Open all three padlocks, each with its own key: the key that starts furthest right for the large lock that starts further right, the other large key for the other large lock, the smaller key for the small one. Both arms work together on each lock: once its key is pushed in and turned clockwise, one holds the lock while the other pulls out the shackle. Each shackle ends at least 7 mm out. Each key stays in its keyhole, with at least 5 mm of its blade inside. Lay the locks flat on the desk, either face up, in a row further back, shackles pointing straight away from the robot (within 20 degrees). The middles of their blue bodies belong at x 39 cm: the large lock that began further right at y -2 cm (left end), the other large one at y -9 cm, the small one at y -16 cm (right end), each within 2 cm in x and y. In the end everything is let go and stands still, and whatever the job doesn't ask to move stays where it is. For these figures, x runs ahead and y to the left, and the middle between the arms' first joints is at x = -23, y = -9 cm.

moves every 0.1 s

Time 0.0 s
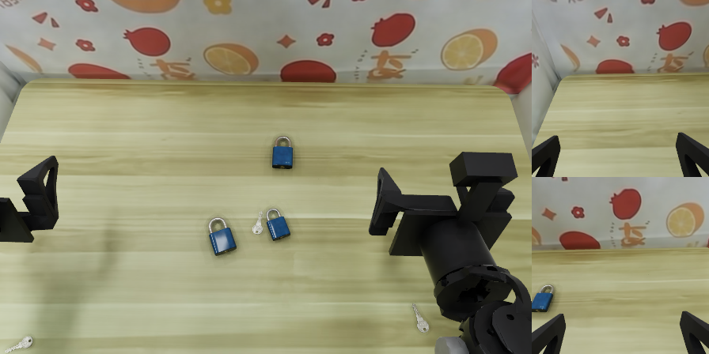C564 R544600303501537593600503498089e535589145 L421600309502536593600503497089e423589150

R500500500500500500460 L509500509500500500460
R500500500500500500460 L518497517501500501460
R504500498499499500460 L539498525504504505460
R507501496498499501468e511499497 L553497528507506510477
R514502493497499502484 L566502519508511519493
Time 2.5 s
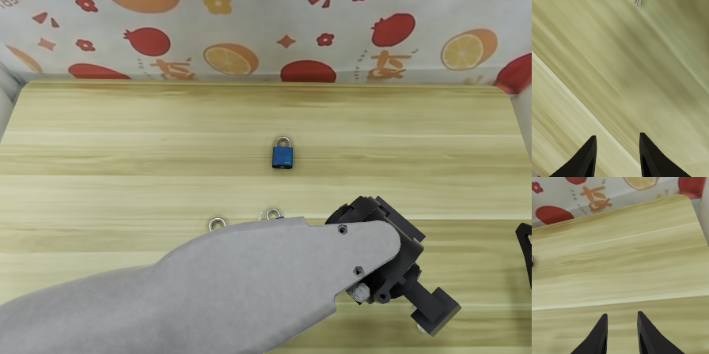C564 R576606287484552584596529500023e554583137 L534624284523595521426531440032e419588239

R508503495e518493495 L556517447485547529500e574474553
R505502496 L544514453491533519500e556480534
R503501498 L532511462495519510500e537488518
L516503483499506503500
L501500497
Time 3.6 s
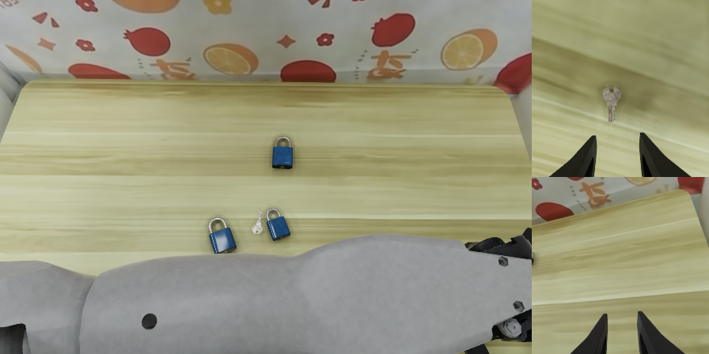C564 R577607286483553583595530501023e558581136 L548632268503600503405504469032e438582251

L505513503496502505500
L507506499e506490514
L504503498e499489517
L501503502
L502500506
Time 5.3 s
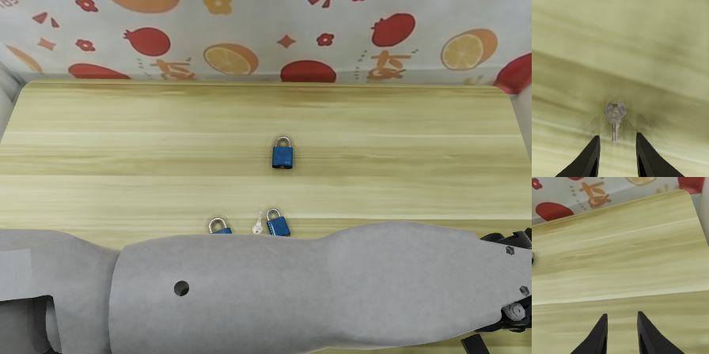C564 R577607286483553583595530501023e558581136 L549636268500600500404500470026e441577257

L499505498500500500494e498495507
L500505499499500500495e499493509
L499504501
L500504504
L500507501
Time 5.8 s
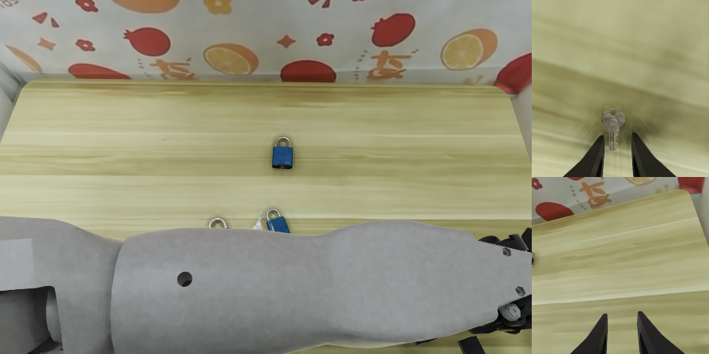C564 R577607286483553583595530501023e558581136 L549638267500600499404500471020e441576259

L500505501501500500495
L500504502501499500495
L500503502501500500492
L499503501500500500494
L498503501500500500495
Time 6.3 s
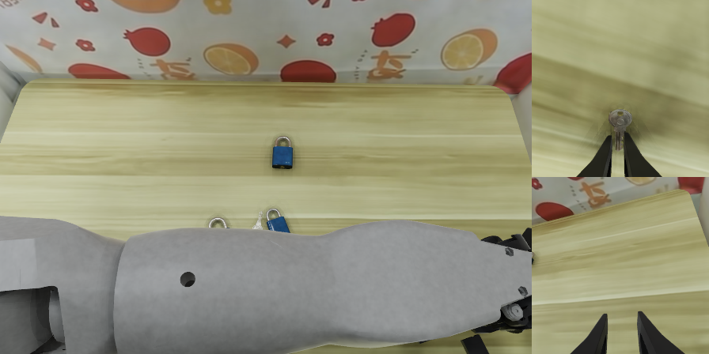C564 R577607286483553583595530501023e558581136 L551638268502600500404502471008e442576259

L498503500500500501495
L498502501500500501495
L497502500500500501495
L497502500
L498502500
L498502501500500500506
L498502501
L498502500
L498502501
L498501501
L498501501
L498502501
L498502500
R498500500500500501500 L498491502
R497501501 L497480504500499499500
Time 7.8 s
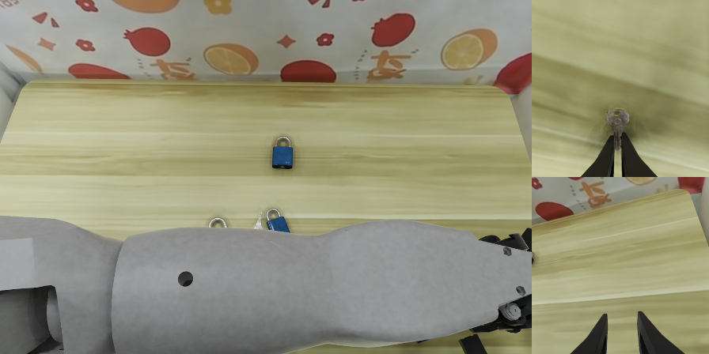C564 R577607286483553583595530501023e557582136 L549638268500600500404500470005e440575259

R486503504500502509500 L494469520497499490500
R476505508500503517500 L494464536495500481500
R465508514500505524500e470515515 L486468557495498478500e454491512
R459507520500505527500e468515519 L477480561495497480500e455492508
R457508521500505527500 L475487561494496484500
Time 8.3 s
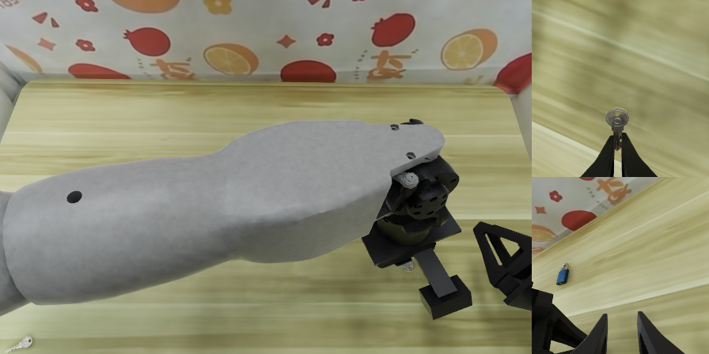C564 R564611290471546584580560495023e547586141 L542625290528596491408523468005e424573264

R458508523500506527500 L478487564495494486500
R454510526500506528500e463513523 L481492561496493491500
R450510529501505529500e471510523 L484492559497493493500
R458510531501504523500 L489491551499493496500
R469509534500505518500 L492490544500493499500
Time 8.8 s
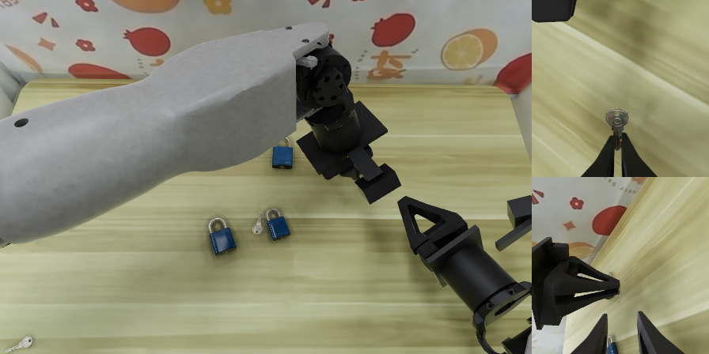C564 R543618301461531587546588489023e532591151 L530626318537592489416529455005e418569267

R474505532501503511500e499509523 L500489526501496499500
R479501529502501506500e519507517 L507490510
R494501519 L512490500
R506501514 L511492498
R500499510e517502506 L511492497
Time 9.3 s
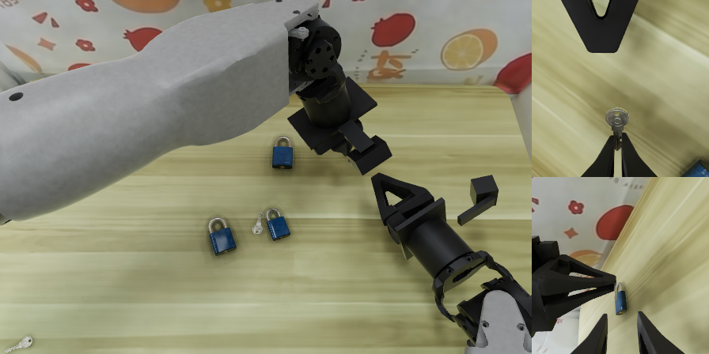C564 R537620310461527588538592489023e534594157 L528624325537593491417528452005e418567269

R495499509e519501504 L511493497
R499499506 L510493498
R505498505 L510493498
R501497504 L508494498
R500497504 L505496499
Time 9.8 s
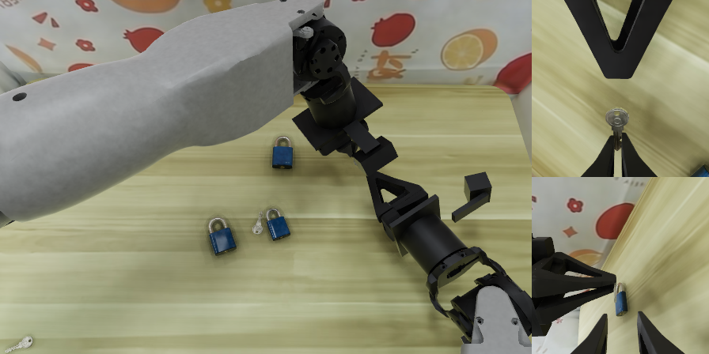C564 R536621311460527588538592489023e538594158 L530623324538592491417530453005e419567269

R500497504 L502498500
R500497504
R500497503
R500498502
hold
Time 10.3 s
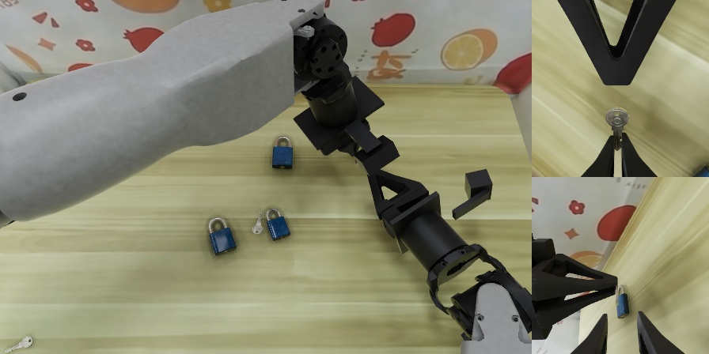C564 R536620312460527588538592489023e538594159 L531623324538592491417530453005e419567269

hold
R494500508
R488500516
R486500518
R490499515e503503513
R496502508e507502507
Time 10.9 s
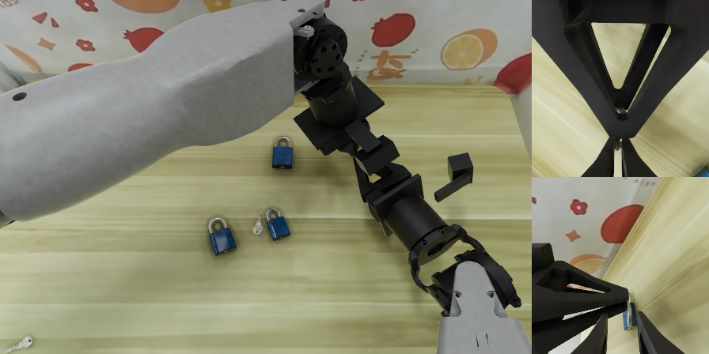C564 R532620318460526588538592490023e537596163 L531623324538592491417530453005e419567269

R499503504
R501502502500500499477
R501500501500500500477
R501500500500500500489
hold
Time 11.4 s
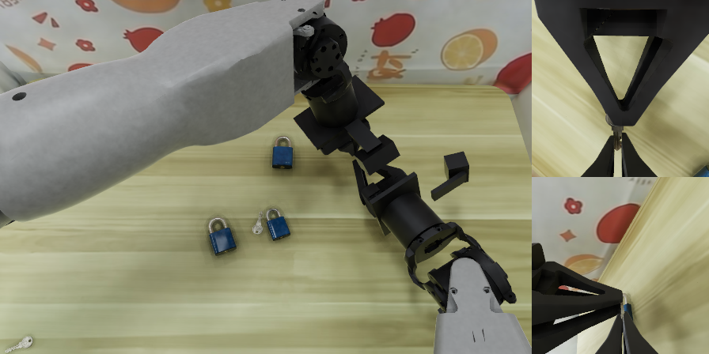C564 R532621319461528588539592488001e538596164 L531623324539592491417530453005e419567269

hold
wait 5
L500500500500500500514
L500500500500500500510
L500500500500500500507
hold
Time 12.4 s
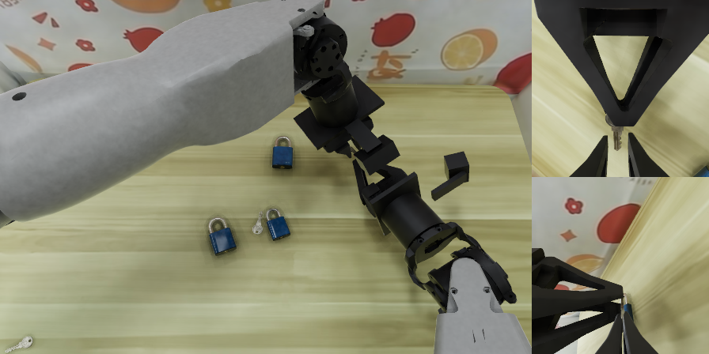C564 R532621319461527588539592489001e538596164 L531623324539592491417530453015e419567269

hold
hold
L495490501499501501540
L489480503499501501540
L473478507498510502533
L455483514496518504513
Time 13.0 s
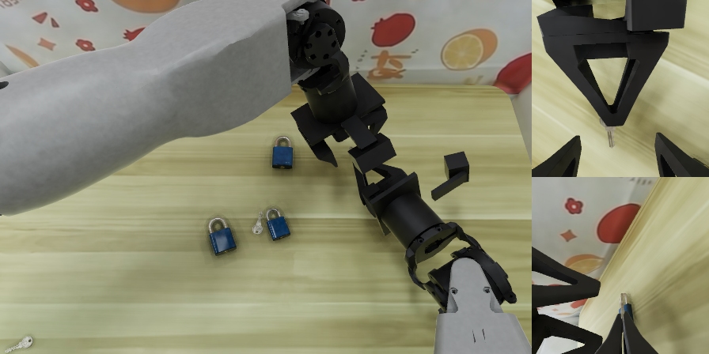C564 R532621319461527588539592489001e538596164 L527617321536591482412528462058e417565271

L446499521501523511505
L446514522507525515500
L460522513509522517500
L472521509510517515500
L484521504508512511500
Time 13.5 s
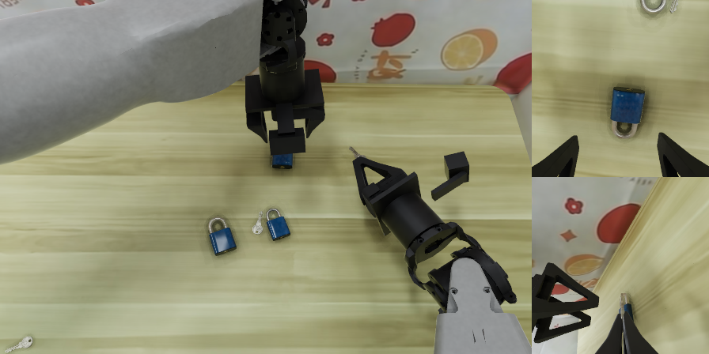C564 R532621319461527588539592489001e538596164 L505624330506599487400506498060e413557277

L491519503505507507500
L497513502502503503500e502496504
L499510501e501495504
L499507500
L500502504
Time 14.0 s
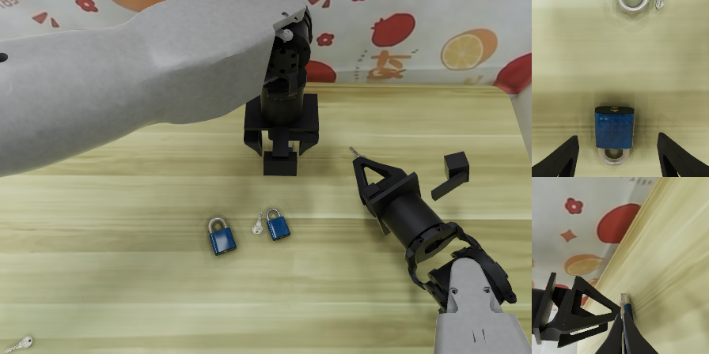C564 R532621319461527588539592489001e538596164 L504631329501599489400502504060e413557277

L500500504
L501500502
L501499502
L501499501
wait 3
L502505503500501502500
L503511506500501504500
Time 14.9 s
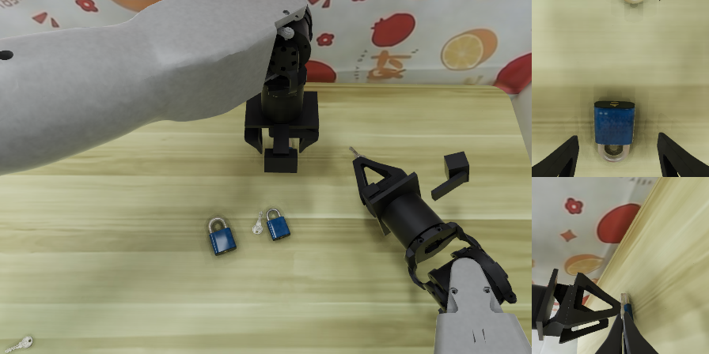C564 R532621319461527588539592489001e538596164 L504632330501599489400501504060e414557277

L504511504500501503500
L504509498
L501507498
L499507498
L499506498
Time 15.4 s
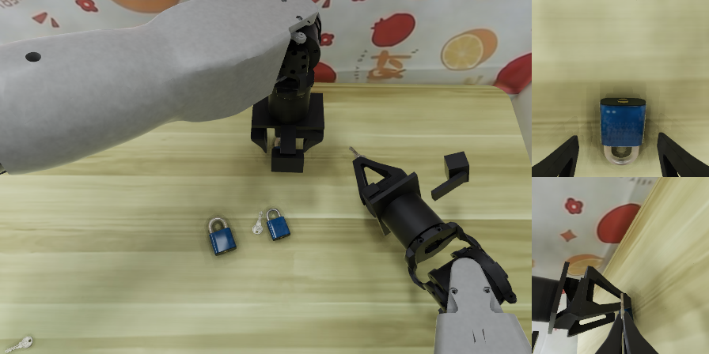C564 R532621319461527588539592489001e538596164 L505635332499599490400499504060e418557278

L498506498e500496503
L498506499500500501491e500496503
L498505499500500501491
L499501501500499500460
L499500501500500500460
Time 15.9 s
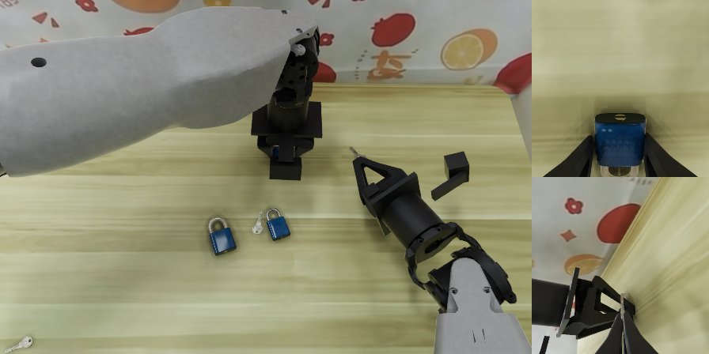C564 R532621319461527588539592489001e538596164 L505638330498599489400499505036e418557278

L499500500500500500463
L499501500500500501467
L499500500500500501467
L500500500500500500467
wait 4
R500499499 L501488500500499499490
R500499498 L502476501
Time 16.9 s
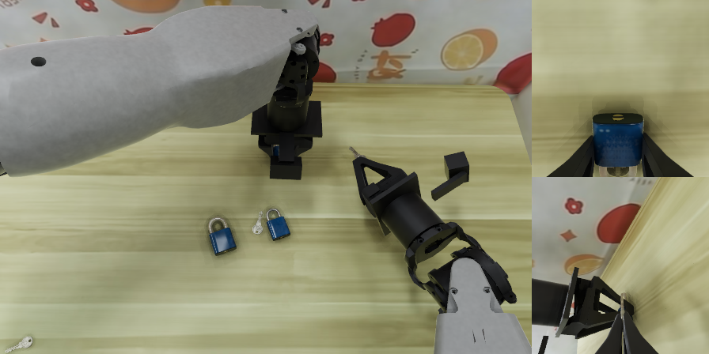C564 R532621319461527588539592489001e538596164 L505637330497599489400498505034e418557278

R503494488500500498499 L514466503496491491490
R507489479500501497499 L524461508493483484490
R509488472500502496499 L531473508490477480490
R509492470499502496499 L533489505489476478490
R504495480498502496499 L532501501489479480490
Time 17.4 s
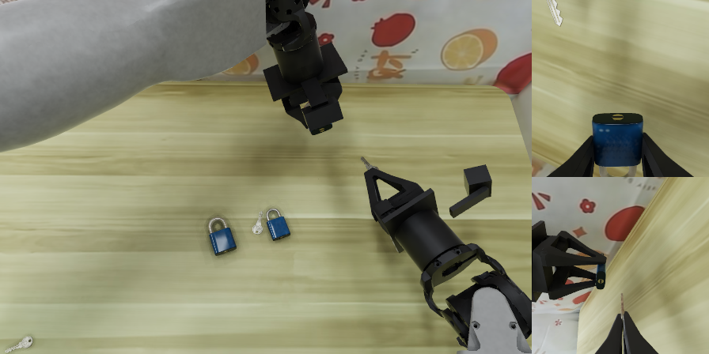C564 R534615310463529589543590489001e538593156 L519620335533592481408527471034e417557278

R501496490499502497499 L526510496489482484490
R495501507e502502504 L519507495493489490490
R491504518e501505516 L512501498497495494490
R490505518 L506499499
R496500515 L505495503
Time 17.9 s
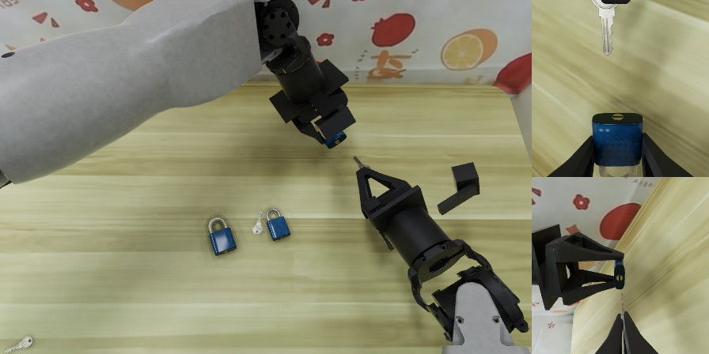C564 R531617313465530589544589487001e538594157 L524625333546586478417533456034e418563273

R499499508 L503496501
R499500506 L503497501
R499500504 L503497501
R500499503 L503497501
R500498503 L502497500
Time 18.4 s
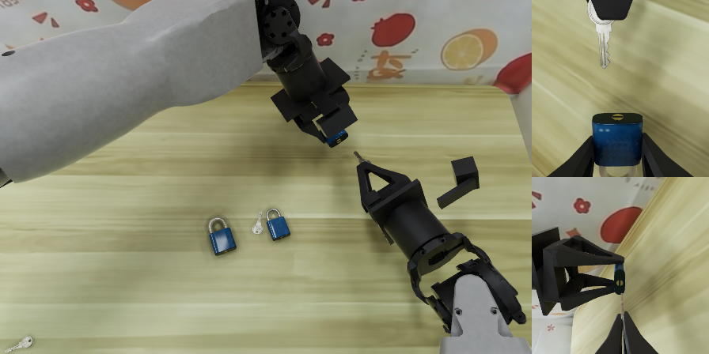C564 R532617315465530589544589487001e539594159 L524625333546586478417533456034e419562273

R500499502 L501498501
R500499502
hold
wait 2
R496501501501503499499
R492502502503506499499
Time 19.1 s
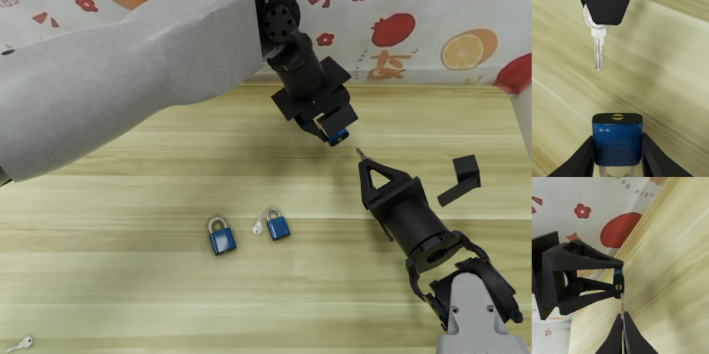C564 R532617316469529591546588487001e538594159 L524624333546586478417534456034e419562273

R488502502502504500499
R488504502
R495503504e507501503
R498503505e511501505
R500501505
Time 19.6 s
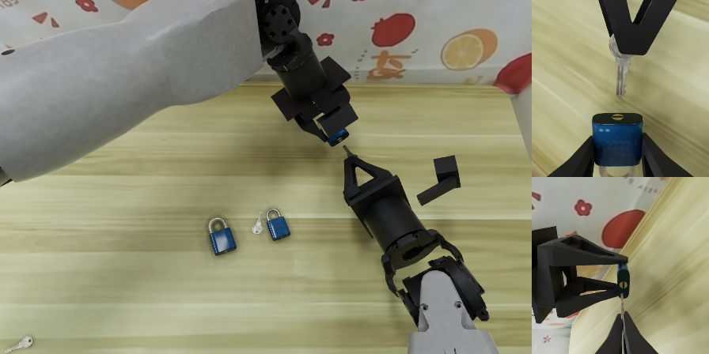C564 R528618318471528591545588487001e536595160 L524624333547586478417534456034e419562273

R499501505
R499501503
hold
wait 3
R498500500
R497501501
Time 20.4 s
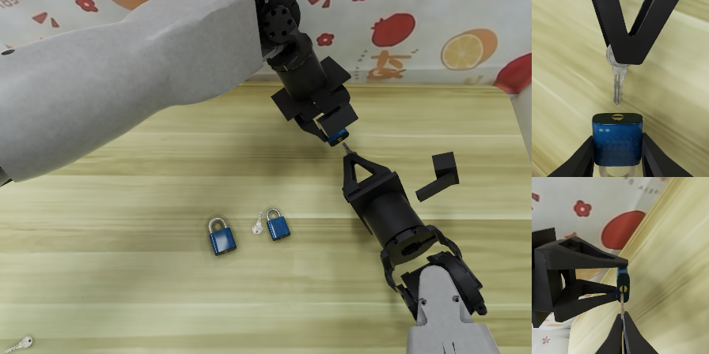C564 R528618319471528591545588487001e536595161 L524624333547586478417534456034e419562273

R496502504
R497502506
R497501508
R497501508e505502507
R496502507e506502507
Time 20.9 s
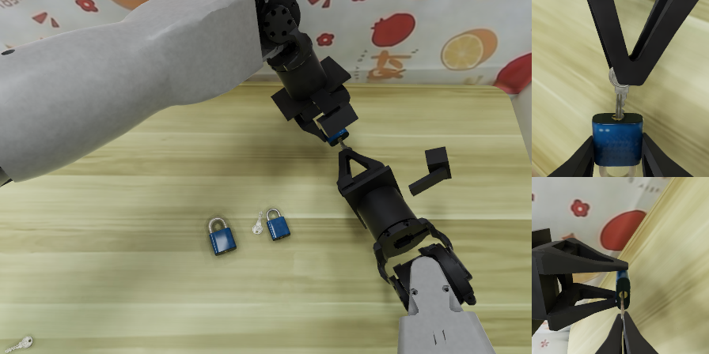C564 R526620322471528592545588487001e536596164 L524624333546586478417534456034e419562273

R496502507
R498502507
R496502508 L501500498
R495502507
R495502507
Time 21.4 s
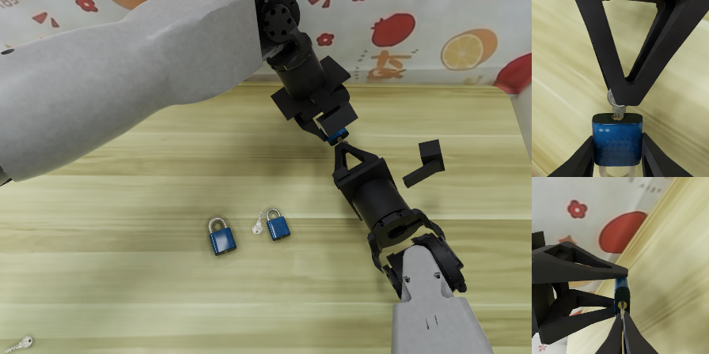C564 R525621325472528592545588487001e537596167 L524624333547586478417534456034e419562274

R496502507
R496502507
R496502507
R495502508e504501508 L502499498
R500500500 L503498497
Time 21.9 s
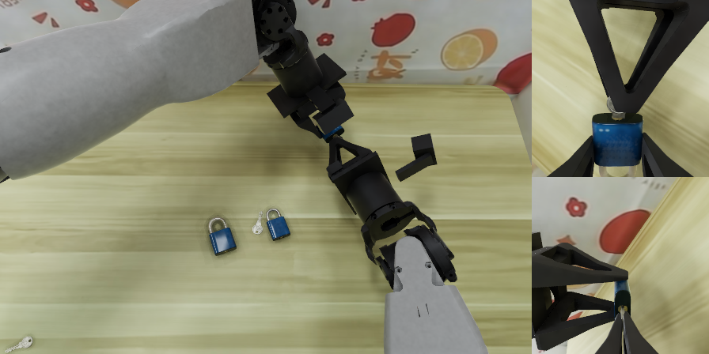C564 R524621328471528592545589487001e537597170 L523624335546587480417533455034e418562274

R500500500 L506497495
L507497495
R500502499 L505498496
R500504499 L504498497
R500504499 L504498497
R500503498496502507499 L504498497500499496490
R500502497494504513499 L505498497502498493490
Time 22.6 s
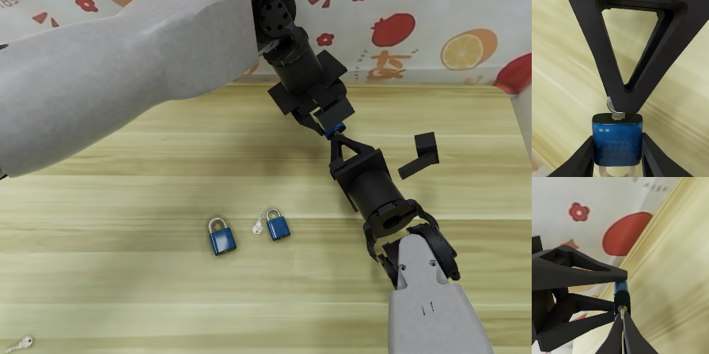C564 R525620328471527592539591486001e537597170 L524623336549585481419536455034e417562273

R497502497491507518499 L503499496503497490490
R495504497489508521499 L500502495503498490490
R495503497489508524499e479499500 L499503495504497489490
R495502498489508525499e488499500 L500502496504497488490
R496501498490506522499 L501501496504497488490
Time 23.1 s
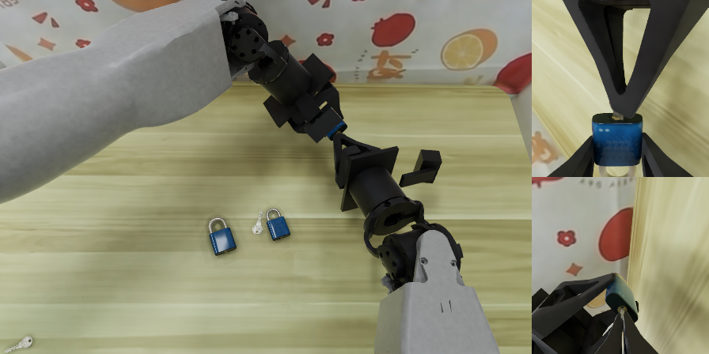C564 R525619328473530591498595468001e527597171 L525623336565576490430554453034e410567268

R498501499491507520499 L501501496504497489490
R495502499492506518499e496500500 L499501497504498491490
R494501499493505516499e509501499 L498500498503498492490
R497501499496501507499 L501500498502499495490
L503499498
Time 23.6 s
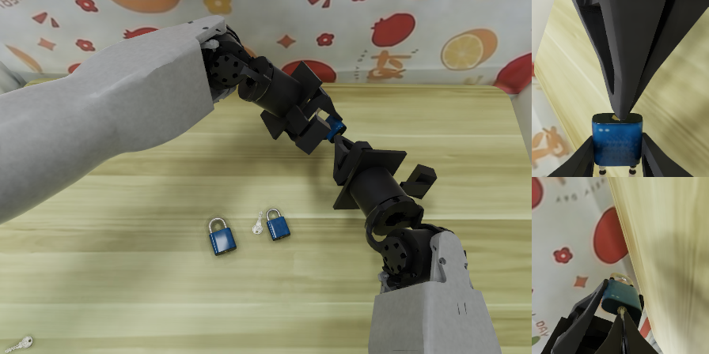C564 R525620328473533590472587460001e525597171 L524623335574567496439564453034e406570263

R496501500
R497500500
R496500500
R496500500
R496501500
R496501499
R496501500
R496501500500499500518
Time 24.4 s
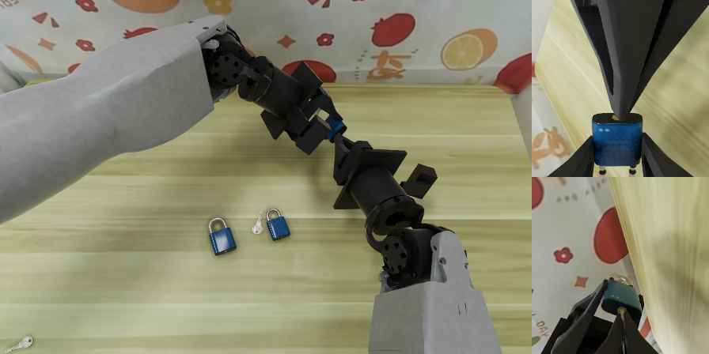C564 R525620328473532591472587460003e525597171 L525623335574567496439564454034e406570263

R496501500500499500518
R497501500500499500514
R498500500 L497504502
L497504502
L498503501
